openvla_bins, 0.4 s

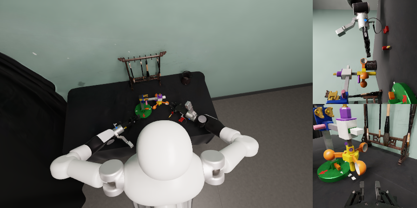R 123 9 1290, -81 -47 36, 58 -72 38, 22. L -135 101 1217, 81 -51 30, -3 47 88, 40. Camera 1267, -2 -43 -90

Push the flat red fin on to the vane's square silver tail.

130 108 93 137 122 121 69 128 128 128 128 128 128 149
